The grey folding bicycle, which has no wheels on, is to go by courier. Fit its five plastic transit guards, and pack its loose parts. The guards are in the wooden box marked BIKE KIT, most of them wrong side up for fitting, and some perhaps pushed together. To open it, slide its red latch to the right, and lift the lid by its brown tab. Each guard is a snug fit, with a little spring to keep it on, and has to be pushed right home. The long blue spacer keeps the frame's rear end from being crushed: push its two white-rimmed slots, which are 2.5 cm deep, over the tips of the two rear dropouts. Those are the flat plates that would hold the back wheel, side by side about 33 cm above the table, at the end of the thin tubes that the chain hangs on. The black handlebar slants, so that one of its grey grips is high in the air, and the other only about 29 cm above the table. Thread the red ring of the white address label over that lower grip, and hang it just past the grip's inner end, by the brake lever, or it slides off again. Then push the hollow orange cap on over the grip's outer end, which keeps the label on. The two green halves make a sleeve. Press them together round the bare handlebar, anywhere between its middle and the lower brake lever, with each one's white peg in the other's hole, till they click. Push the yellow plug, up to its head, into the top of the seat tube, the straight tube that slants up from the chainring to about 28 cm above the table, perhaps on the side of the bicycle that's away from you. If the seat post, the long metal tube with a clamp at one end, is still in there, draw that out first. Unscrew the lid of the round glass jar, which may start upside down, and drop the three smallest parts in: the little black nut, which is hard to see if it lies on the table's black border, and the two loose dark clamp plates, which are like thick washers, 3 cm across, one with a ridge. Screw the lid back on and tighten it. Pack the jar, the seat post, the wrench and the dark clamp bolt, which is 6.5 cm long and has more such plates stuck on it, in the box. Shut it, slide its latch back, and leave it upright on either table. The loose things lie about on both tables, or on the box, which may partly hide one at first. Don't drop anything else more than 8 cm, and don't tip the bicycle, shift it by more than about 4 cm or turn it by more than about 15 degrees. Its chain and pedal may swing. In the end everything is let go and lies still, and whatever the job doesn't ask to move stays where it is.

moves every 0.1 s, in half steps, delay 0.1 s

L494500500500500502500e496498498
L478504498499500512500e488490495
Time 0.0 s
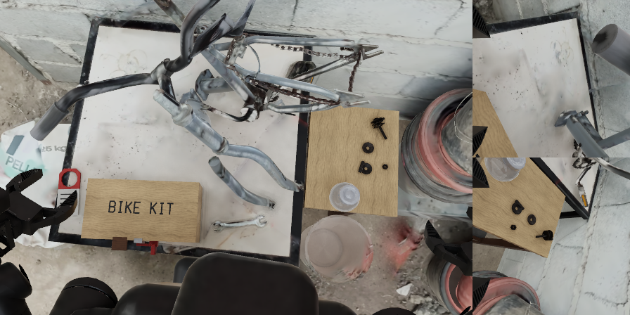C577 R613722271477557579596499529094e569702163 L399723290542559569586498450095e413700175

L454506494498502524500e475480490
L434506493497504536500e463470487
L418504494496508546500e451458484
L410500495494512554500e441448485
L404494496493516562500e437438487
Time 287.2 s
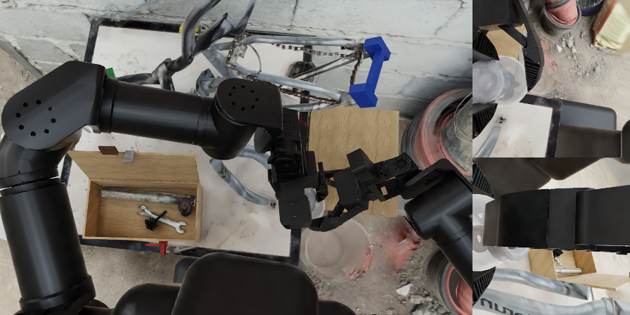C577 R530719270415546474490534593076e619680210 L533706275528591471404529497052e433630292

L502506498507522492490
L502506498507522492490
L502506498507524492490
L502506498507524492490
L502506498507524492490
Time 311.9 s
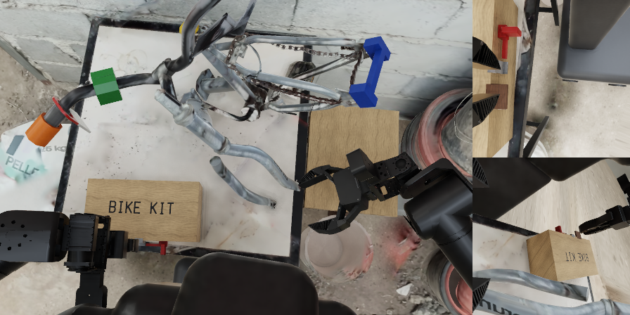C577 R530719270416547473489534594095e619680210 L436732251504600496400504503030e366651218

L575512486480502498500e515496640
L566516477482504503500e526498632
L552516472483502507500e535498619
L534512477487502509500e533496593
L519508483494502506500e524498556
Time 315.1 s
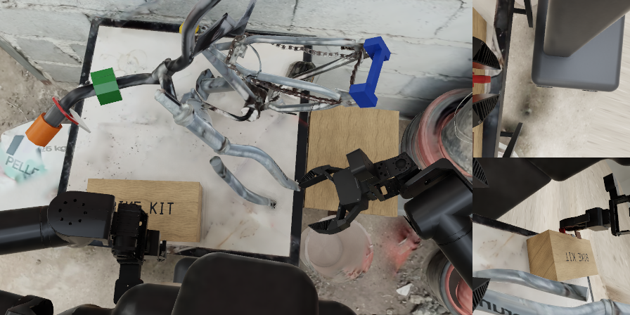C577 R530719270416547473489534594095e619680210 L446741245499598479400500503030e369651244

L503474508
L501472508500500500520
L501474510500500500520
L501486508502500500515
L500496504502500500505
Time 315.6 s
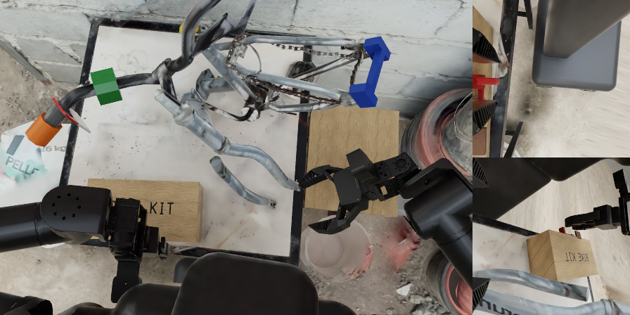C577 R530719270416547473489534594095e619680210 L446736246499598479400500504049e368650242

hold
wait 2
L492490503e495500486
L473466506498500502500e487498457
L455442509e482500426
L449432510e481504408
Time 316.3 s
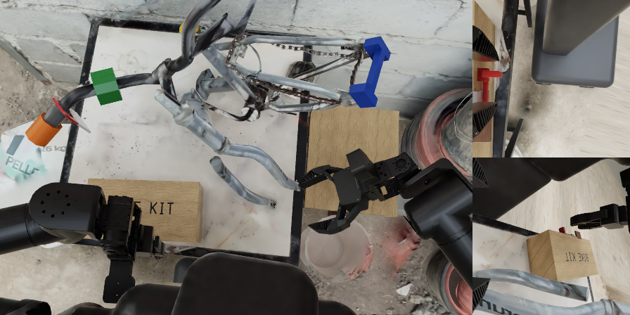C577 R530719270416547473489534594095e619680210 L441729246498597478400499505050e367650236

L453436508e489510413
L473458512506498496500e495512441
L489484509e498504474
L498496502
hold
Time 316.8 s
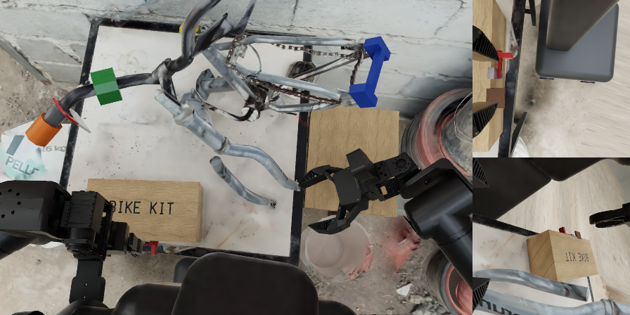C577 R530719270416547473489534594095e619680210 L434720248499598480400500504050e365652222

hold
hold
hold
hold
hold
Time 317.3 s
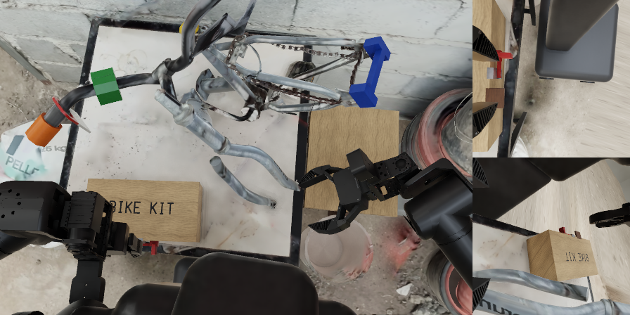C577 R530719270416547473489534594095e619680210 L434720247499598480400500504050e364651222

hold
hold
hold
hold
hold
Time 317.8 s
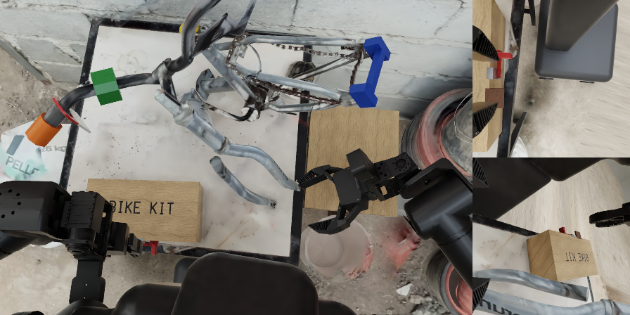C577 R530719270416547473489534594095e619680210 L434720247499598480400500504050e364651222

hold
hold
hold
hold
hold
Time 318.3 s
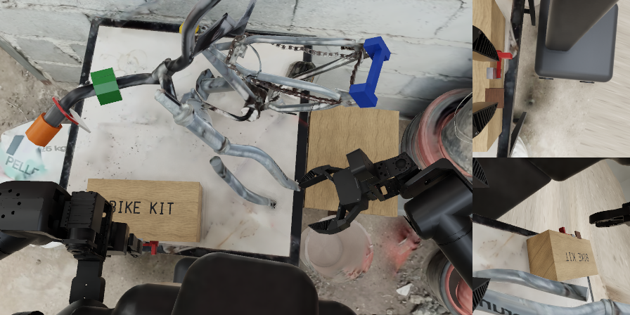C577 R530719270416547473489534594095e619680210 L434720247499598480400500504050e364651222

done
